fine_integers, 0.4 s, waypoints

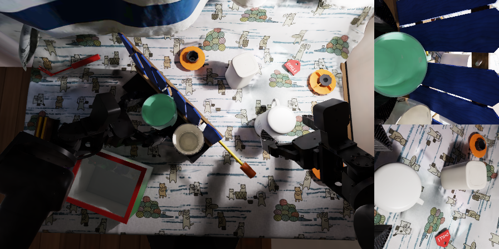R 253 -215 90, 52 20 -83, 36 -93 0, 105. L 280 103 87, 39 -72 -58, -84 -53 9, 94. Camera 157 24 691, 15 2 -99, 2 -100 -1
25292,-21521,9047,-28565,-5312,-8735,10520,28029,10309,8693,21378,-11123,10398,9432

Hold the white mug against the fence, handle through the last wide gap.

26486,-20866,7584,-28423,-5505,-8828,10514,28031,10325,8681,21382,-11120,10395,9490
